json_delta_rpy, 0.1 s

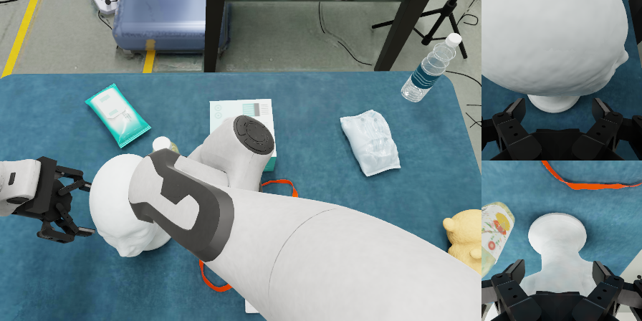R 408 145 152, -6 51 -86, -99 -10 1, 83. L 385 308 159, 4 -55 -84, -100 -9 1, 82. Camera 198 -9 861, 40 1 -91, 3 -100 0

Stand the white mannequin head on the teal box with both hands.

{"right": {"position": {"x": -0.4, "y": 2.1, "z": 1.3}, "rotation": {"roll": 0.1, "pitch": 0.0, "yaw": -0.2}, "grip": 0.79}, "left": {"position": {"x": 0.4, "y": -2.0, "z": 1.2}, "rotation": {"roll": -0.1, "pitch": 0.0, "yaw": -0.1}, "grip": 0.79}}
